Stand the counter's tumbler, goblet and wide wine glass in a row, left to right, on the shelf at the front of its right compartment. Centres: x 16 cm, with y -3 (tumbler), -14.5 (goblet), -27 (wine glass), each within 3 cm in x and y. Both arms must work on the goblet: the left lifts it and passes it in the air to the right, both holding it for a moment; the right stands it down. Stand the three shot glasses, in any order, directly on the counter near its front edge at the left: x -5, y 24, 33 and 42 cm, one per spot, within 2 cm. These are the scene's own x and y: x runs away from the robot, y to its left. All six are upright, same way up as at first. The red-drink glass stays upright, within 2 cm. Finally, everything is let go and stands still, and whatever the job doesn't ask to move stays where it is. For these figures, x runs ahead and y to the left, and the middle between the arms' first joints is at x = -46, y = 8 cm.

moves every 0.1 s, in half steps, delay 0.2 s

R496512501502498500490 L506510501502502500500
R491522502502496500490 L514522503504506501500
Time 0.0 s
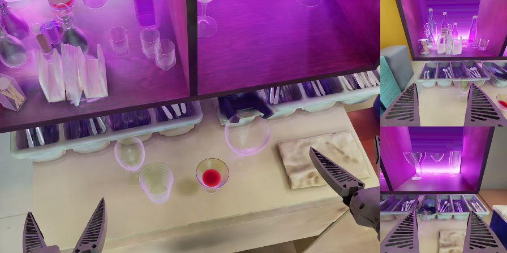C559 R570663337486537592599499516119e577614175 L439670309483540590598502518119e468610151

R481548505504490501464 L533550506506514501493
R472568509508486501470 L545570509510518502494
R465594512510482502460 L559590511512522500492
R461604513510480502475 L568600515514522501500
R457608514510482502488 L572602518514520501500
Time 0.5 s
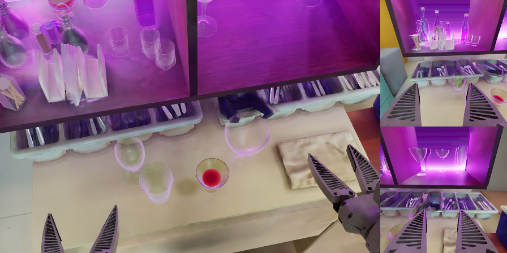C559 R566675337478534591597500523069e579620178 L446681310491535593600502509111e465614153

R454608516510482502500 L574600518514516501500
R448608517511482504500 L576596520514508501500
R450606517511482504500 L577596521514502501500
R448604519509484504500 L566580527512494500500
R447604523509484504500 L559568532512492500500
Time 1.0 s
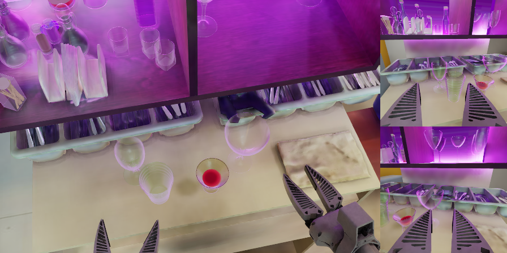C559 R556701339465528589593500537049e582636189 L463704313503525597600501496107e462631163

R450588527509486504500 L536540533508494500500
R455572534508488501500 L518520534
R465540534506494501500 L506504523
R476514532 L504502509
R484500519
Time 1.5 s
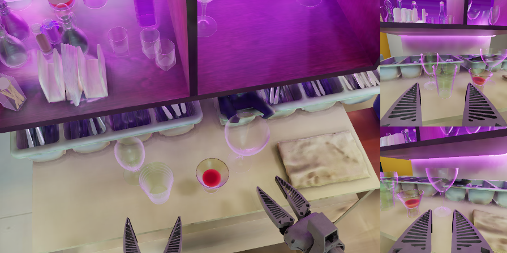C559 R544727343453521586588500548049e579653211 L474719320499518598600502501107e468645177

R490498508
R493498503
R494498501
hold
hold
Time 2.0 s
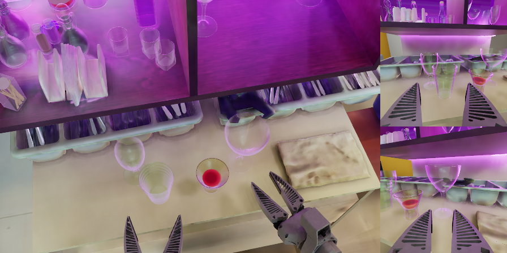C559 R542728347453520586588500548049e577655216 L474719321499518598600502501107e468646178

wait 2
R496502509 L500500510
R490504519 L502502523
R477508545 L503510549
R468514563 L501514571
R463514576 L500514586
R461514578 L500512587
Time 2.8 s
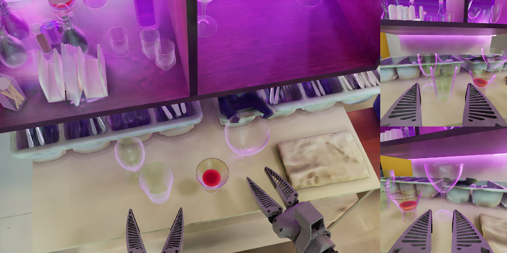C559 R539729352453520586587499549049e576657221 L475720327499518598600502500107e468648182

R468510563 L499510571
R477506548 L498506555e482522543
R486504530 L500506535e480514529
R490504520 L492506521
R494504509498498500460 L494504509500498500463
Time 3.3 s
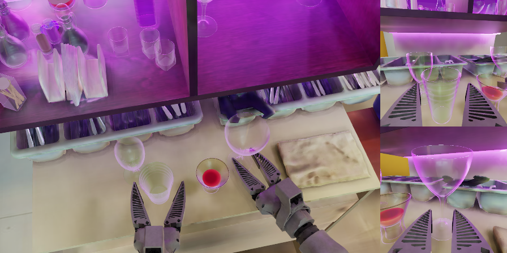C559 R531732367453519586587499548049e571660234 L476723344500517598600502500107e467655194

R497502504500498500460 L495504503500498498463
R500500500500500500469 L498502500500500498482
R502500500500500500491 L498502500498500498487
R502500500500500500491 L498502500498500500487
R502502498500500500491 L496500499500500500487
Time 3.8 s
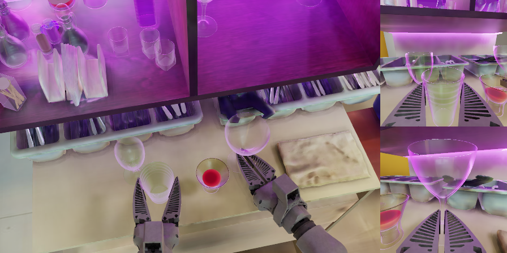C559 R530732368452519586587499549009e570661236 L476723346499517599600502500084e465656197

hold
hold
hold
hold
R502488498 L500488500
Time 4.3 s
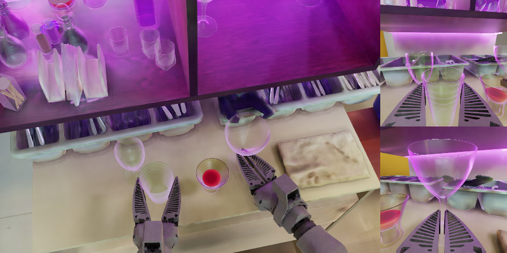C559 R530733368452519586587499549009e571661235 L475723346499517598600502500084e465656196

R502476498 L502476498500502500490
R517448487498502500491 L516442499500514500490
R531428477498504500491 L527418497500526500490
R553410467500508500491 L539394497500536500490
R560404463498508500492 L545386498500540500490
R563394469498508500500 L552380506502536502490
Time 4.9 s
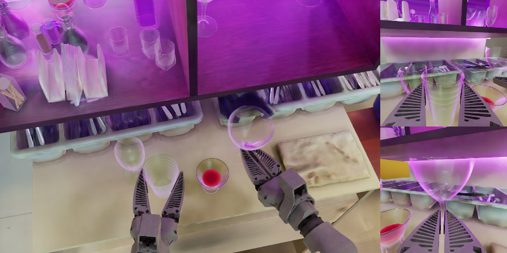C559 R532720367453519586588499548004e573658224 L480711346512518598599501487084e462653190

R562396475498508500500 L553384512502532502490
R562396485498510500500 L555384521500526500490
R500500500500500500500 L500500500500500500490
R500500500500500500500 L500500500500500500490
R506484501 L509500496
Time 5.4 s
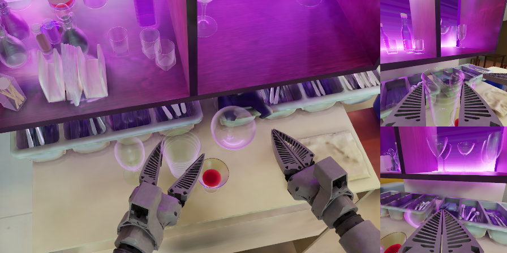C559 R545695362458519589590499543000e579650206 L492686348537518591593501462084e452649186

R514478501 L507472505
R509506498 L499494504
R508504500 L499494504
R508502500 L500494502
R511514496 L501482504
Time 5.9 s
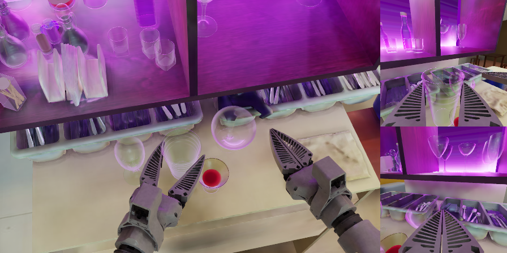C559 R544694362458518589590499543000e579650206 L492687347537519591592500462084e452649186

R510524492502500498500 L503470505
R507550483505498495514 L520446512
R502570478508496491511 L537428519
R483592481510494488540 L551410534502496502490
R466604483513494486532 L557400543502494502490
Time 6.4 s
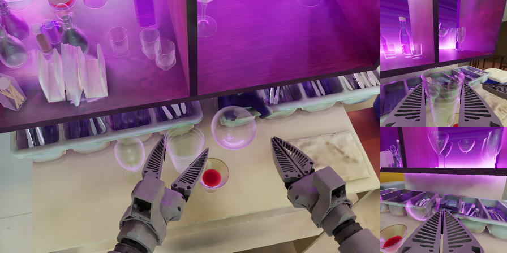C559 R546702359458518589590496543005e579651208 L495679349538519590592500461084e453650187

R456592494512494488526 L561398552502494500490
R453576503510496492512 L558400560504494501490
R460546507507496495506 L556406572504490501490
R468524506507498497500 L554412581504486501490
R482506507 L544426600504480501490
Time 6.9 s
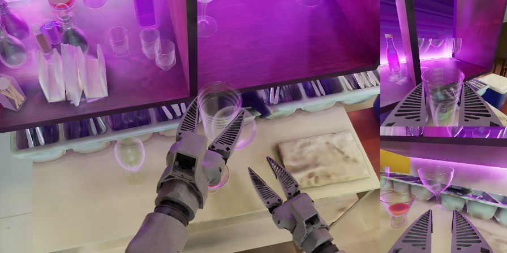C559 R540726356457516589587484546048e575657221 L513657360535519592593500464084e463657201

R485498503 L537446615502476500490
R489496502 L518468619502470500490
R490496500 L500482618502466500490e558484613
R490496500 L483502599502468500490e529486593
R490496500 L476512581504474501490
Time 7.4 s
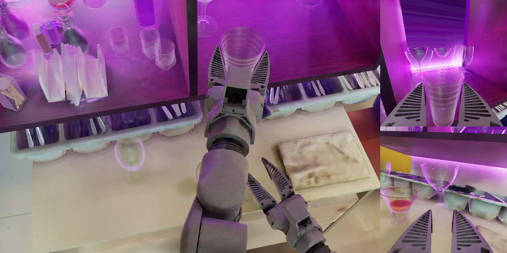C559 R538728356457514589587482545048e573659226 L522646385516519597599501484084e480660228

R494496501 L480522551502482502490
R496498501 L491526525500492500490
R496498501 L494518511e465506522
L495514505e455508524
L493504503
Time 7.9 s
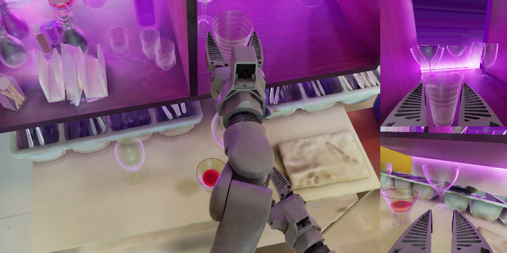C559 R537728356456514589587482546048e573659226 L518651398500518598600501499084e484658241

hold
hold
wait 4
R494502509
R488504520498500502500
R472506550
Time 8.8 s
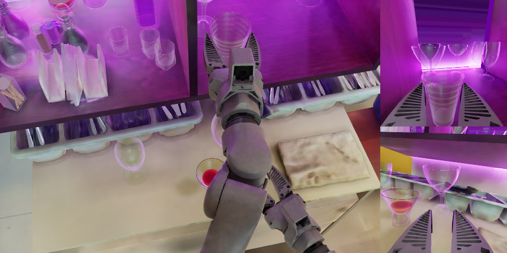C559 R536727357456514589587482546048e573659227 L517652399500518598600501500084e479658243

R460508572499500504500
R455506587
R452504591
R461500576500500502500
R473496558
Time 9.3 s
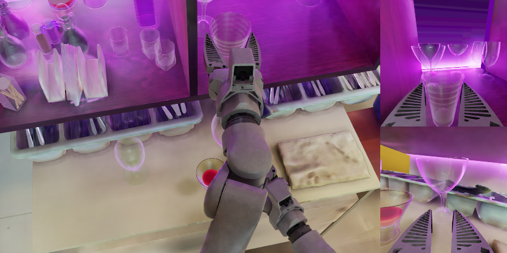C559 R528731370456515589587484546048e569661239 L517652399500518598600501500084e479658243

R485500536
R489502524
R496500511502500500460
R497496506502500500460
R500496502500500500470
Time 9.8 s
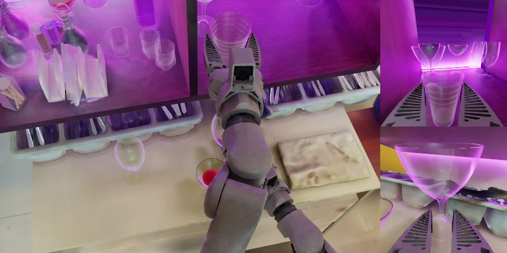C559 R523731381456515589587485546039e565661251 L517652399500518598600501500084e479658243

R502498502500500500491
R500500498500500500491
R503502496500500500491
hold
hold
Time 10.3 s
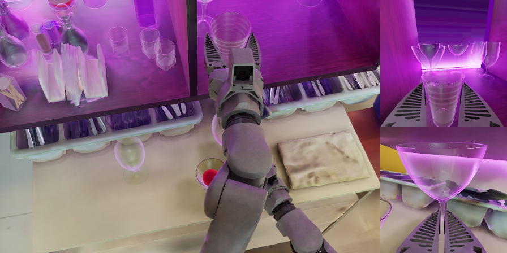C559 R522731381456514588587484546009e565661252 L517652399500518598600501500084e479658243

hold
hold
R508494491 L500500500502498500521
R516490483 L500500500500498500521
R539486469492504500491 L500502500500500500517e477502514
R562480461486506501491 Le470502517
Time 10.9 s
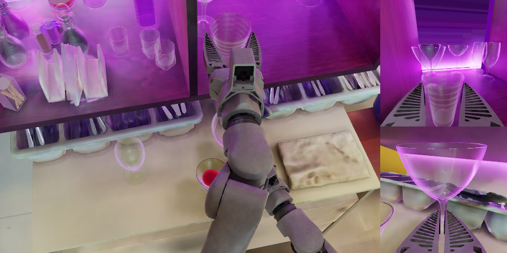C559 R522729380455513588587484547009e565661248 L518652399499517599600501500093e479659243

R574480453475510501491 L496500489
R578484452469510502491 L503502476
R592474454465514503491 L508510447498502500500
R602468456463516503491 L509514422e469514449
R607454461477516502491 L526528407498508502500e457514437
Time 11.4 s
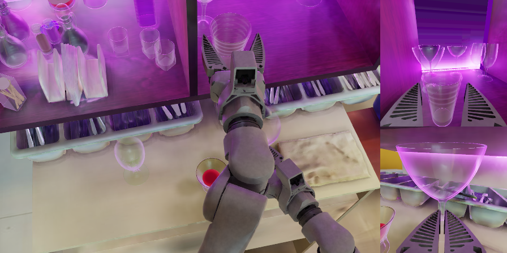C559 R537723372460528587590493544009e571658225 L518651396500516599600501500102e475659242

R608444466489514502491 L543544404496516501500
R599430474496512501491 L540554418496520499500
R591416483498510500491 L531558433496522499500
R575402490498508500491 L497564438494522501500
R562394493498508500491 L463566440494520501500
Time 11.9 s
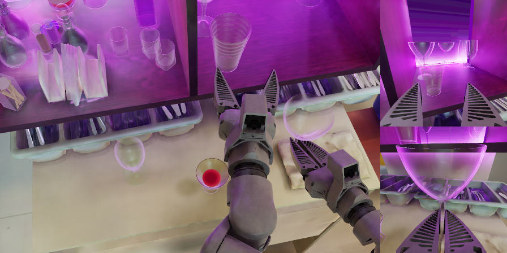C559 R563707365470539587594499533009e576652209 L526657376511517598599502489102e466661227

R548386503500506502491 L435566437496516501500
R541382508500506502491 L421570434496512499500
R531380520 L413568435494508499500
R524376533502504500491 L413566435494504501500
R514384554502504500491 L410562438e445452422
